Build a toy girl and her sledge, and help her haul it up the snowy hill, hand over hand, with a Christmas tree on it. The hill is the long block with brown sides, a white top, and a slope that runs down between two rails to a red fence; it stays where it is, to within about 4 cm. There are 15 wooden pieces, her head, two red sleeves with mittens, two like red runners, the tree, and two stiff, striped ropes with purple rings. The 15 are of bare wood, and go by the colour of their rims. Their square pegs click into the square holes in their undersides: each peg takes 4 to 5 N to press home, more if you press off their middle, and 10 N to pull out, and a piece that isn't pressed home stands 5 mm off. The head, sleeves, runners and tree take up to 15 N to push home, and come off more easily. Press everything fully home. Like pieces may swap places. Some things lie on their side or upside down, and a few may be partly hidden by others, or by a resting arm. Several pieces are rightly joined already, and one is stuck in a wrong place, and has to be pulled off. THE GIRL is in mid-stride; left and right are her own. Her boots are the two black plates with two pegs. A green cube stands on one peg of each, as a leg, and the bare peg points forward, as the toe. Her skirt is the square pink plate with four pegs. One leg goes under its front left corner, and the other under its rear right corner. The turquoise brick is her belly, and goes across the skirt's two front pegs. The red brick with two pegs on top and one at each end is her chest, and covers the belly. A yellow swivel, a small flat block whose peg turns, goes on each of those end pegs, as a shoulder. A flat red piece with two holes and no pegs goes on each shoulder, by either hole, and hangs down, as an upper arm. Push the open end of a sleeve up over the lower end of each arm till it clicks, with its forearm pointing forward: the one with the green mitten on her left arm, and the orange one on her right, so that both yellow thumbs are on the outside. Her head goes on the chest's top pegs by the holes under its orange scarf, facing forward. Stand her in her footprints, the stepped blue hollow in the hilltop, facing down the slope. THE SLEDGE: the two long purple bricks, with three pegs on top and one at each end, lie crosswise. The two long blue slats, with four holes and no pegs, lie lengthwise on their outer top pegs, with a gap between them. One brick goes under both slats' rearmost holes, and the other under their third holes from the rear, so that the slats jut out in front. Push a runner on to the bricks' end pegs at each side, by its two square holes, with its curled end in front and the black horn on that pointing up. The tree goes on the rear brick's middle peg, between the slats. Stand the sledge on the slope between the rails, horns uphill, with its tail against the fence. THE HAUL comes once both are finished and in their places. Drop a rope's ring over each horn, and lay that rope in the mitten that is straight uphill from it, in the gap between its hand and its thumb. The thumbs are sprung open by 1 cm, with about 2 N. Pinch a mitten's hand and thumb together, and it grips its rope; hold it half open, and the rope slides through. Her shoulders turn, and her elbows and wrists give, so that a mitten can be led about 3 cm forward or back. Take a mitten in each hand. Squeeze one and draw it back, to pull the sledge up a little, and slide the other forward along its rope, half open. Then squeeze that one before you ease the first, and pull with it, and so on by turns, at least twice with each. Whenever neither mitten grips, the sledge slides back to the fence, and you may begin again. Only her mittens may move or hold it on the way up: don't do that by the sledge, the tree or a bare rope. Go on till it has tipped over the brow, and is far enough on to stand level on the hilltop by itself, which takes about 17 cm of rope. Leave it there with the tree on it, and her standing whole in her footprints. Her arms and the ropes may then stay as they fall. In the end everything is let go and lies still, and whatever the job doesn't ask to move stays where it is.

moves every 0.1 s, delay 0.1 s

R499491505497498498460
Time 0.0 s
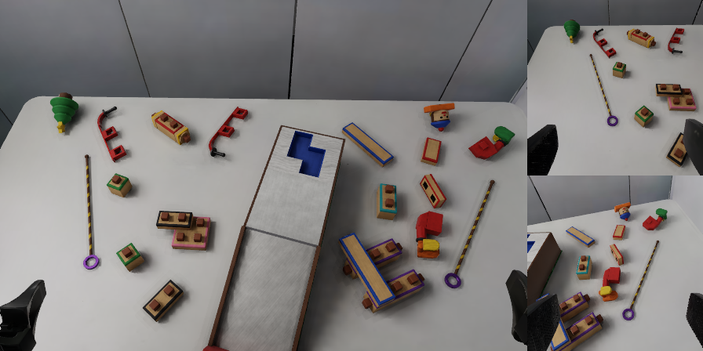C554 R585603288509548587598514483094 L428605285497553585600495506094

R497483511494495496460
R494468530488490493470
R492457546483486490490
R490459563482483489500
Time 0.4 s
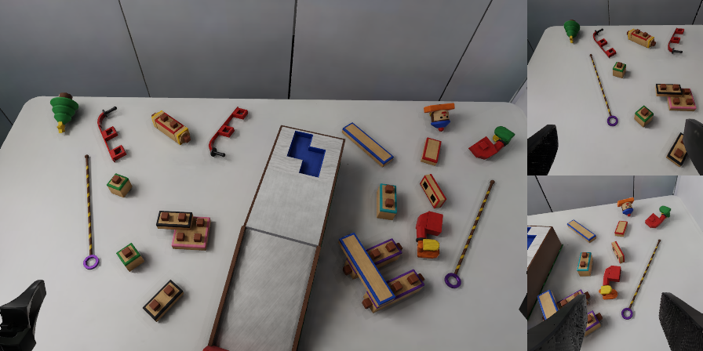C554 R584598293506557582599508487051 L428605285497553585600495506094

R489466572483482489500
R488481577484482490500
R488490579486483491500
R487503579487483492500
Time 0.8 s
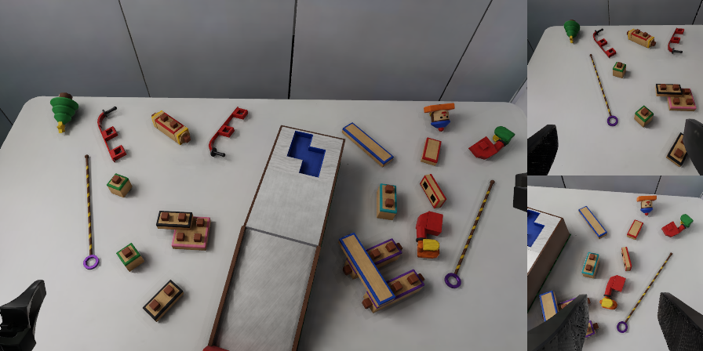C554 R581588316499573568600497505050 L428605285497553585600495506094

R486511579488484493500
R485520577489484494500
R484528575489485495500
R484534570490485495500
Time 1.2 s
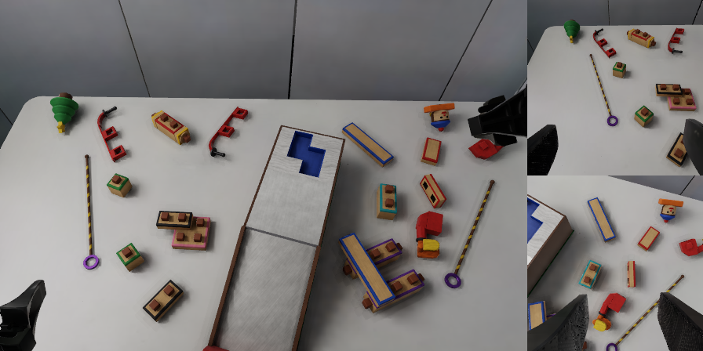C554 R578594341493584553597493523050 L428605285497553585600495506094

R483540567491485496500
R483547561491486496500
R482552558491486497500
R482557552492487497500
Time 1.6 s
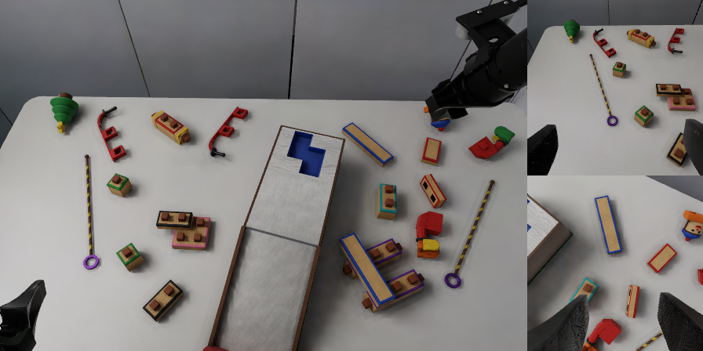C554 R574609363489591540592494539050 L428605285497553585600495506094

R482560548492487498500
R481565542493487498500
R481568539493487498500
R481567531495488499500
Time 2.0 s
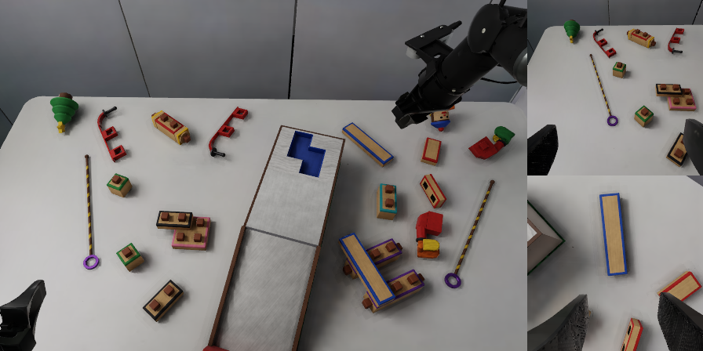C554 R569631377487595527586497551050 L428605285497553585600495506094

R482565526496490500500
R486548518499494500500
R490532514501497500500
R494513509
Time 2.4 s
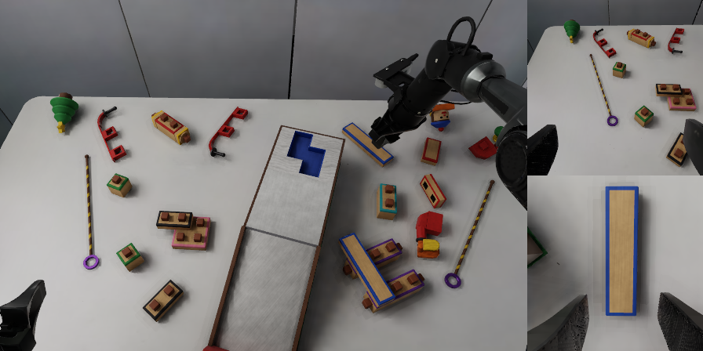C554 R565652384485597519581501559050 L428605285497553585600495506094

R496502507
R499496505
R501494503501500500500
R500495503
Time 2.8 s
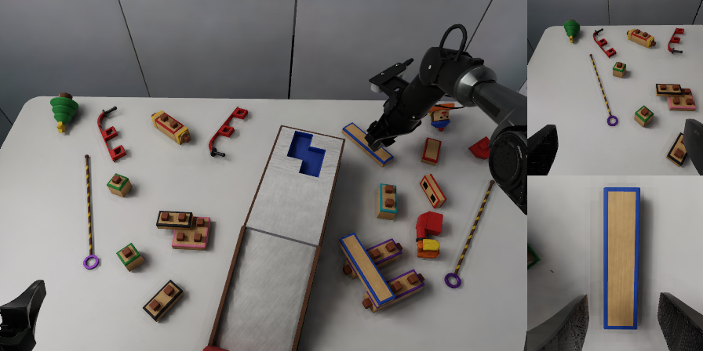C554 R564655385485597520581500559050 L428605285497553585600495506094

R500495502
R500497501
R501497500
R500497500
R500497500
R500497500
R500497500
R500497500
R500498501
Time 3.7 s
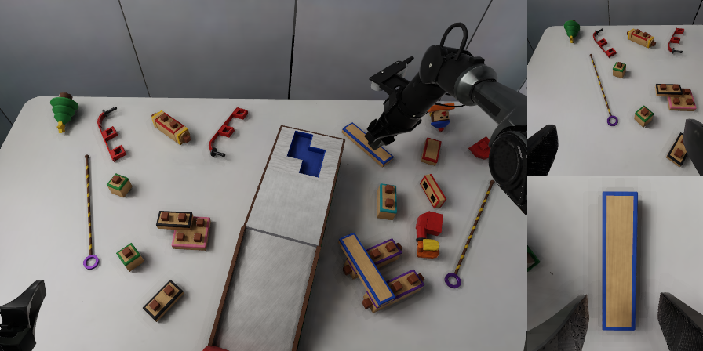C554 R564654385485597521581500559050 L428605285497553585600495506094

R500498501
hold
hold
hold
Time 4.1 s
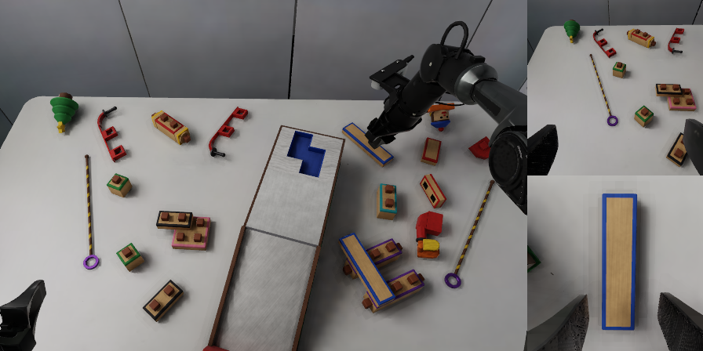C554 R564653386485597521581500559050 L428605285497553585600495506094

R499505501
R498510501
R496518503
R495524505
R494526505
R494526505
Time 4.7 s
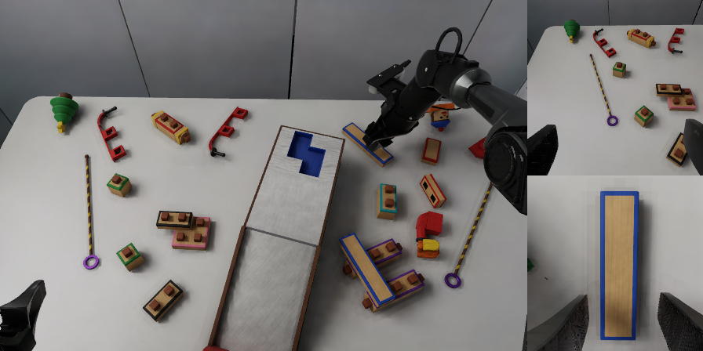C554 R564658386485597520581500559050 L428605285497553585600495506094

R495520505
R496515504
R496508503
R497504503
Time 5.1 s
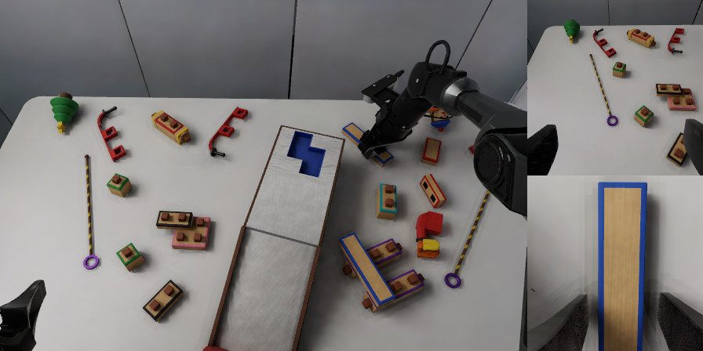C554 R563664387486597519581500559050 L428605285497553585600495506094

R497502503
R497501503
R497501502
R497502502
R497502502
R497502502
R498502502
R498502502
R498502501
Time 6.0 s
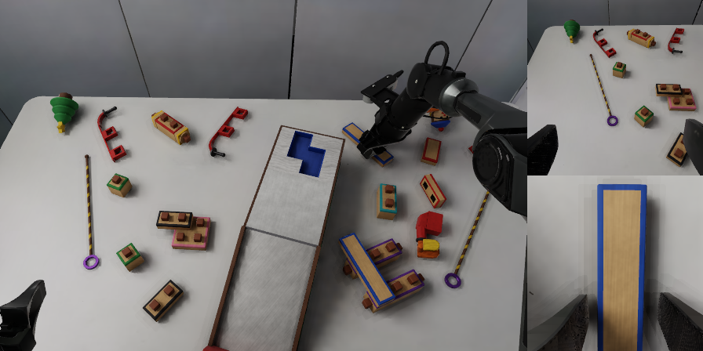C554 R563664387486597520581500559050 L428605285497553585600495506094

R498502501
R498502501
R498502500
R498502500
R498502501500500501467
R498502501500500501468
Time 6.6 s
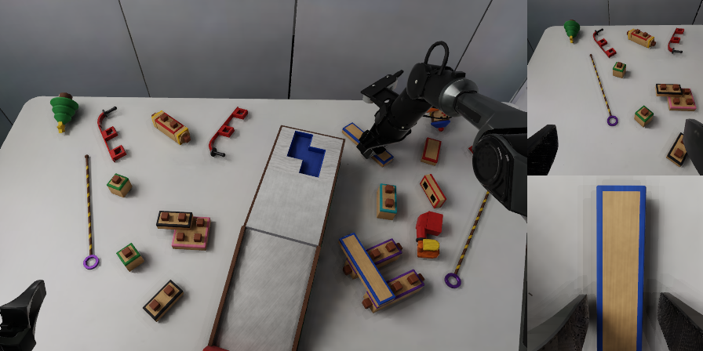C554 R563664388486597520581500559044 L428605285497553585600495506094

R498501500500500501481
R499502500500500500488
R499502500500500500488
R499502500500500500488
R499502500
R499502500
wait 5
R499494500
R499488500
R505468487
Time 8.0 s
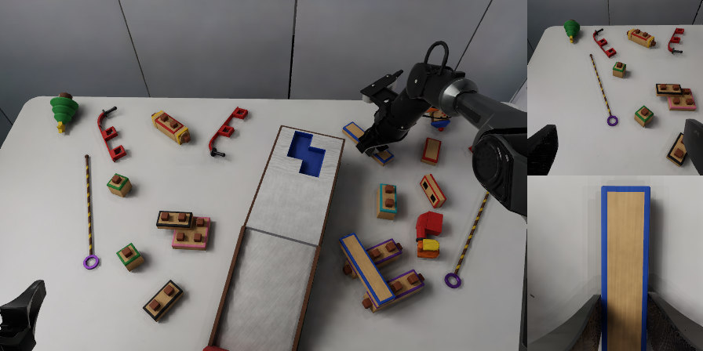C554 R562664388485597521581500559030 L428605285497553585600495506094

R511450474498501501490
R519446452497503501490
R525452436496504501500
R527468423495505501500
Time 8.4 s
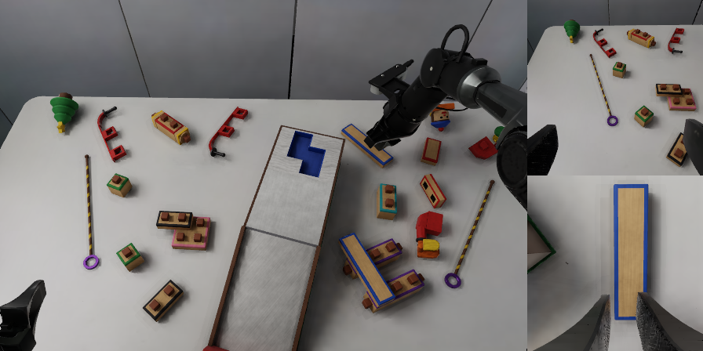C554 R564651379485597519581501559018 L428605285497553585600495506094

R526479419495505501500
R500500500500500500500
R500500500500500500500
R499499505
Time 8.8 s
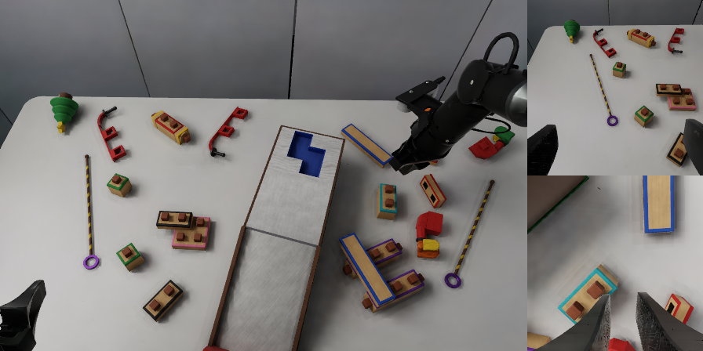C554 R569646363485598516583504555018 L428605285497553585600495506094

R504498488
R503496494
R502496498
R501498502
